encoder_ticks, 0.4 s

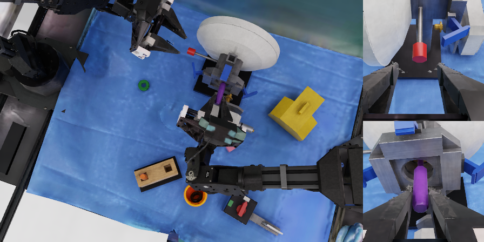R joints 18 35 -3 -66 96 132, 40 -15 169, 96 2 -27, -2 -99 -15, 13. L joints 43 -14 51 -89 39 115, 142 118 178, -6 -87 -49, -100 7 -1, 38. Camera -185 8 911, 19 6 -98, 31 -95 0
2251,2441,2009,1294,3141,3545,13,2536,1889,2630,1035,2497,3361,38

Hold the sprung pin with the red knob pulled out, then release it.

2294,2473,1955,1312,3185,3532,0,2540,1883,2632,1044,2501,3357,38
